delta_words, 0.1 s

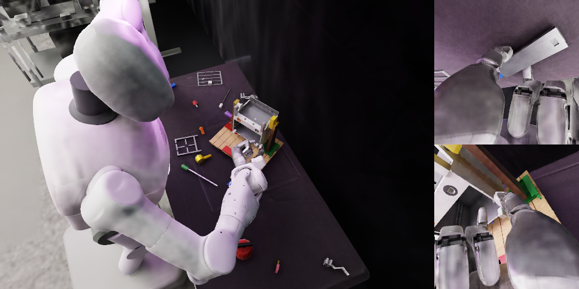R 150 943 647, 64 0 77, 77 0 -64, 22, tips -49 -78 195, -46 -107 194, -27 -77 96, -7 -80 91, 11 -88 81. L -286 1051 1055, 3 100 2, -59 0 81, 28, tips -48 77 193, -48 114 194, -27 77 97, -6 80 92, 12 87 83. Camera 1063, -1 83 56, 100 1 0

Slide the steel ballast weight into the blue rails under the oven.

R right 0 tipaway 0 open 3i500500500m500500500 L right 1 up 6 close 12l500500500
